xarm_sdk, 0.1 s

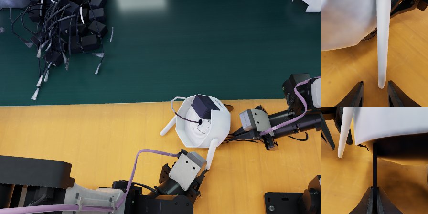R 164 -125 41, -15 89 -44, 99 17 1, 3. L 86 -35 31, 56 -62 -55, -65 -74 18, 26. Camera -12 -15 690, 37 11 -92, 2 -99 -11
right.set_servo_cartesian([164.0, -124.5, 40.6, 179.2, -64.1, 100.6])
right.set_gripper_position(28)
left.set_servo_cartesian([85.8, -35.2, 31.2, 161.4, -54.9, -25.6])
left.set_gripper_position(243)

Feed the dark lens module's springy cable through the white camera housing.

right.set_servo_cartesian([163.9, -124.5, 40.6, 179.5, -64.1, 100.3])
right.set_gripper_position(0)
left.set_servo_cartesian([90.4, -48.9, 32.2, 159.3, -55.5, -24.3])
left.set_gripper_position(205)
